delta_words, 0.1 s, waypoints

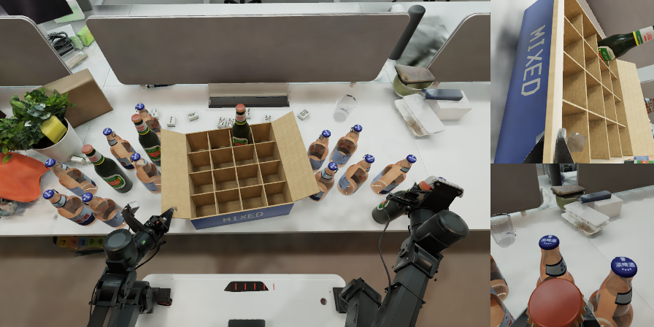R 486 656 282, 40 27 87, 91 0 -42, 29. L -227 740 243, 40 37 84, 56 -82 10, 4. Camera 896, 0 87 48, 100 0 0

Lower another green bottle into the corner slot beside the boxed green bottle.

R right 1 up 20 away 1 tipaway 1 close 29 L right 0 tipaway 0 close 4
